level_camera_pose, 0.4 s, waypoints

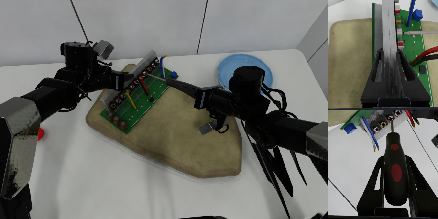R 63 498 338, -74 35 57, -66 -56 -50, 26. L -110 539 415, 66 52 55, 74 -34 -58, 16. Camera 646, 0 88 48, 100 0 0
R516624334426535557434444450026 L473635354566552555574466442016

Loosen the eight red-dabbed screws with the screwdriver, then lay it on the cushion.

R522623338426535557442424472000 L473636353566554552574465442000
